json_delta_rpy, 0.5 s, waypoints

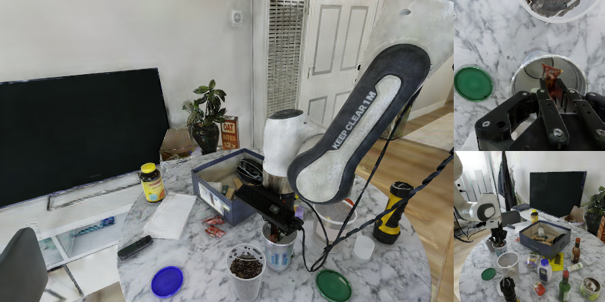R 474 155 110, 0 0 -100, 100 -1 0, 18. Camera 229 528 591, 68 -58 -45, -66 -75 -5

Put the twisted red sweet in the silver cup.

{"arm": {"position": {"x": -4.9, "y": -0.4, "z": -11.2}, "rotation": {"roll": 0.3, "pitch": -0.2, "yaw": 0.0}, "grip": 0.32}}
